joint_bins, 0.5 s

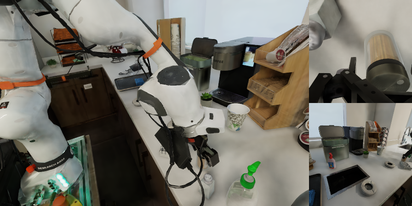R joints -4 10 -25 -138 45 160 -69, 479 -276 52, 34 0 -94, 1 100 0, 73. Camera 202 -547 484, 34 80 -49, 90 -43 -9

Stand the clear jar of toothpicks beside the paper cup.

127 128 129 128 128 128 128 95
